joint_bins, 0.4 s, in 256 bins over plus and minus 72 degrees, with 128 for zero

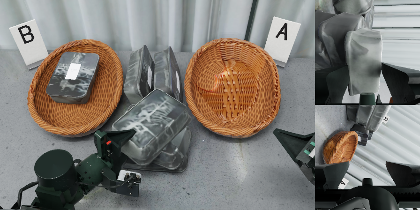R joints -19 67 30 16 -55 43, 334 -208 189, 76 61 -21, -17 50 85, 83. L joints -12 94 25 59 27 95, 377 92 123, 76 -63 -14, 11 -9 99, 49. Camera -1 1 699, 64 5 -77, 4 -100 -3

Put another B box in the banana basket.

128 128 128 128 128 128 254 137 101 131 97 147 121 17
